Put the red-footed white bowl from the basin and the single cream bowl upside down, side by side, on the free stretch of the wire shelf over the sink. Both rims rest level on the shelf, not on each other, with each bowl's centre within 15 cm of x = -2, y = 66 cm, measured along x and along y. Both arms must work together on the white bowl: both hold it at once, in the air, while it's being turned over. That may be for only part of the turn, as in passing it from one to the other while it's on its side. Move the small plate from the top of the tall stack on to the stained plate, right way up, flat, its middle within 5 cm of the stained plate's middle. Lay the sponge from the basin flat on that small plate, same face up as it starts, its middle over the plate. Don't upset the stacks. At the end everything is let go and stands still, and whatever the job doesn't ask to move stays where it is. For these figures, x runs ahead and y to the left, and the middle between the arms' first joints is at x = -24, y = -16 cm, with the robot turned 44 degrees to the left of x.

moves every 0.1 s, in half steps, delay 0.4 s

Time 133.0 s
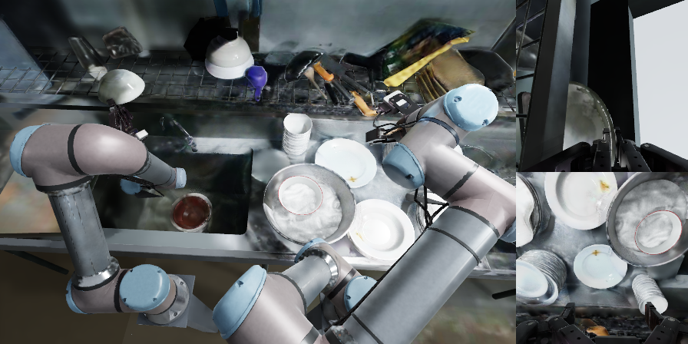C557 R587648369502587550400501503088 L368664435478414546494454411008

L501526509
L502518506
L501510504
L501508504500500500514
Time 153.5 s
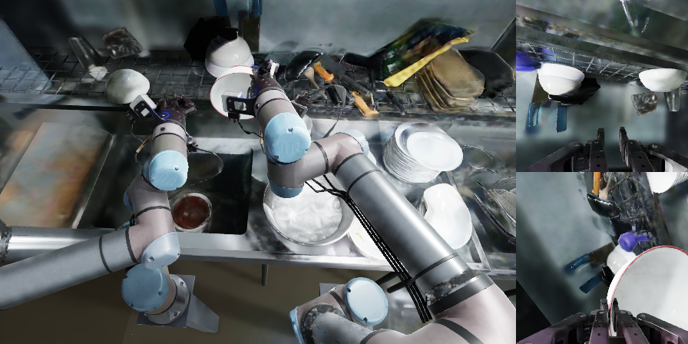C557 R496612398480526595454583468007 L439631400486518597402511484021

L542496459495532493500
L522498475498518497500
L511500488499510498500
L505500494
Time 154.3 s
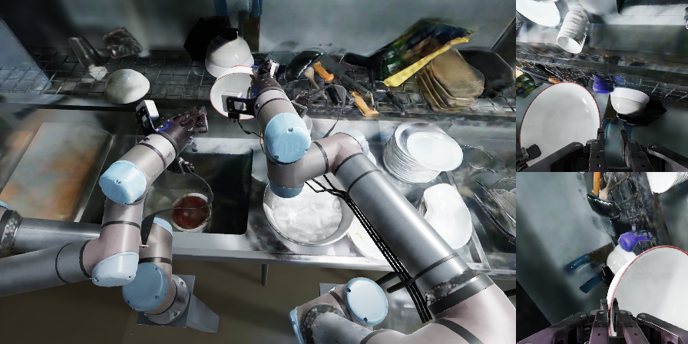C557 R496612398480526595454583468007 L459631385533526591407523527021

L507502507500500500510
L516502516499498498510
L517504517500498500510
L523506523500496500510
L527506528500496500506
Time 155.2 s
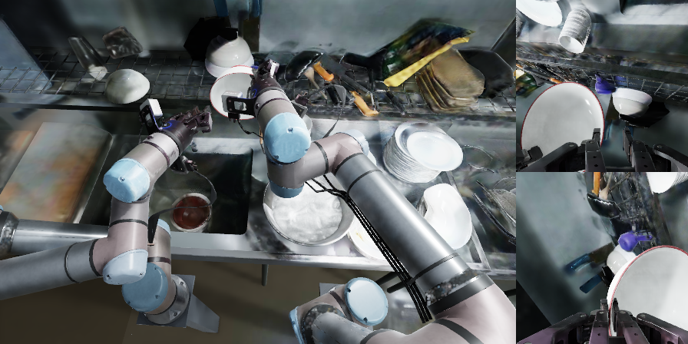C557 R496612398480526595454583468007 L461631386533526591407523528031

L517506532
L515508536
L512506531
L512508535
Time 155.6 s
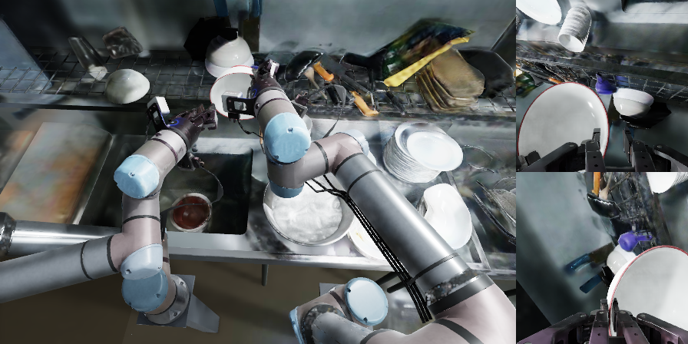C557 R496612398480526595454583468007 L464632389532526591407523527031

L512508538
L509508530
L506504523
L505502514
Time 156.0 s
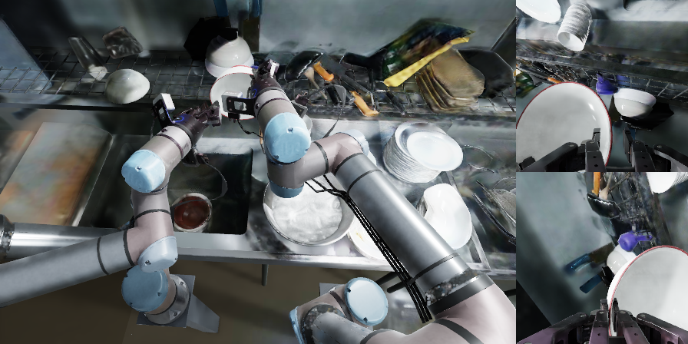C557 R496612398480526595454583468007 L466633393532526591406523527031

L503502508498498501468
L501500504498498501468
L499500503500498500468
hold
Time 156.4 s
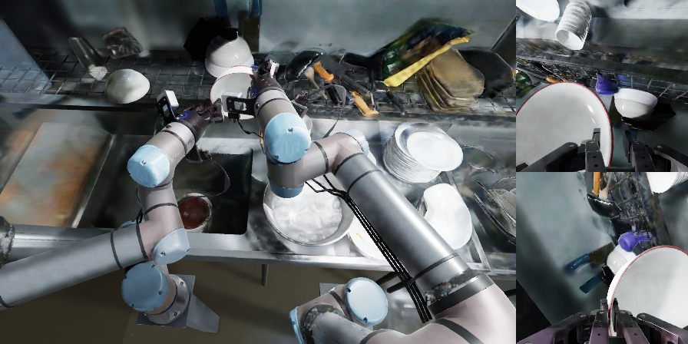C557 R496612398480526595454583468007 L467634397532526591406523527031

L499500503500498500475
L498500501500500500489
L498500501500498500492
L498500501500498500492
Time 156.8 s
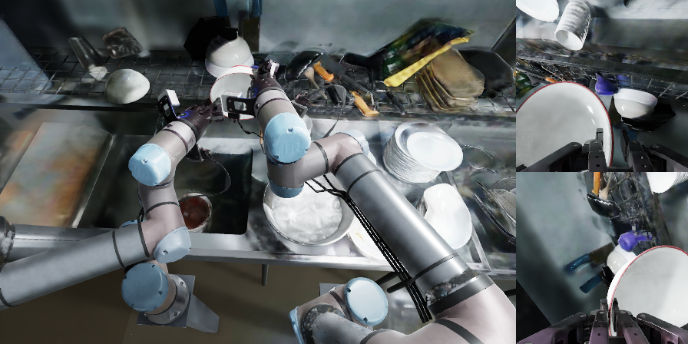C557 R496612398480526595454583468007 L468634397532526591406523526017

L498500501500498500492
hold
hold
hold
R502498499500500500520
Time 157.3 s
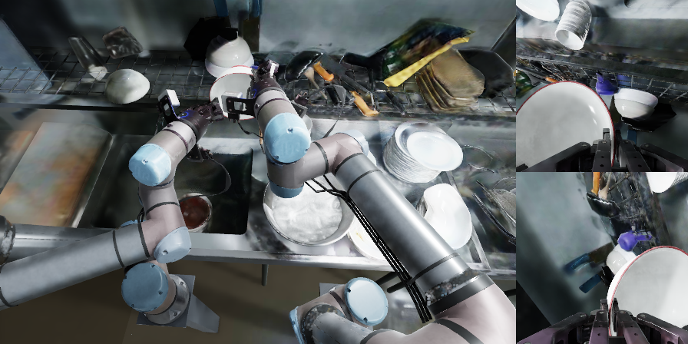C557 R496612398480526595454583468007 L468634397532526591406524526008

R502498499500500500520
R502498499500500500520
R500498500500500500520
R500496490500500500514
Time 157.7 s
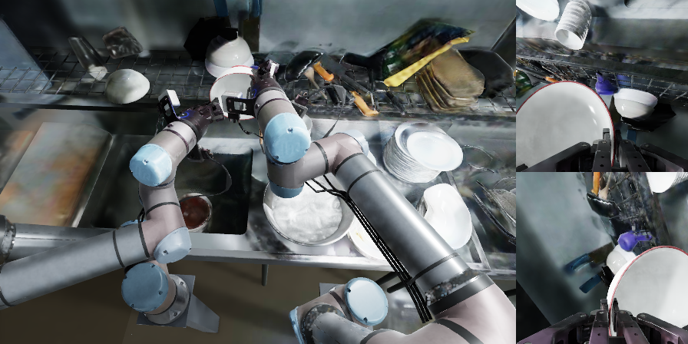C557 R496612398480526595454583468007 L468634397532526591406524526008

R502496482
R503494476
R502496472
R502498472
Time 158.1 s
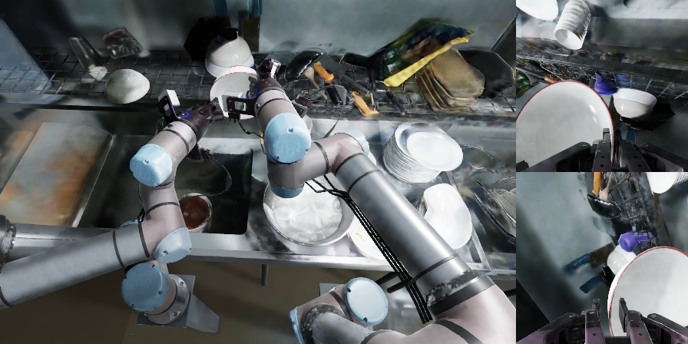C557 R496611398480526595454583468027 L468634397531526591406523525008

R503498473
R502498474
R502500482
R500500483
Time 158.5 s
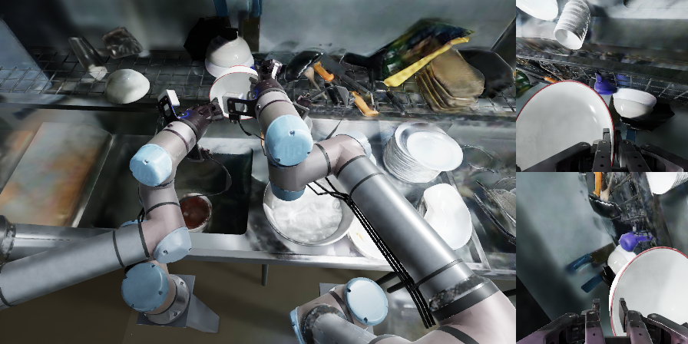C557 R497610395481525595454583469027 L468634397531526591406523525008

R501500484
R500500483
R501500484
R501500484
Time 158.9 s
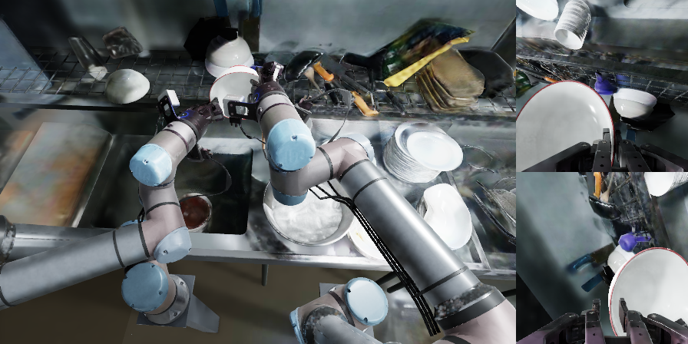C557 R497609392481525595454583469027 L468634397531526591406524525008

R500500486
R501502487
R499502488
R499502491
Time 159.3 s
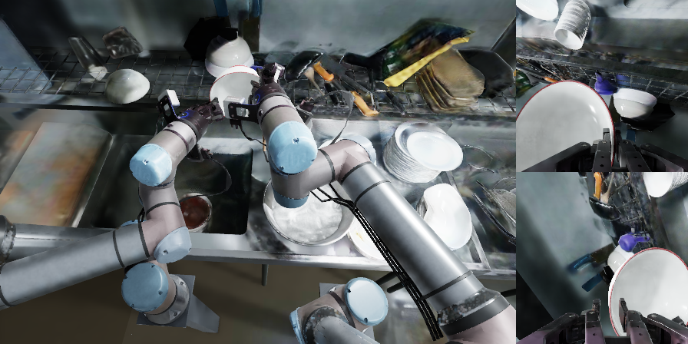C557 R498609391481525595454583469027 L468634397531526591406524525008

R499502491
R499502491
R499502491
R499502491
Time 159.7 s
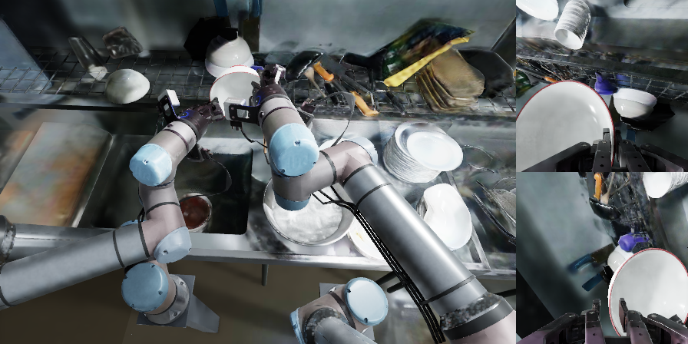C557 R498608389481525595454583469027 L468634397531526591406524525008

R499504491
R499504491
R500504493
R500502493
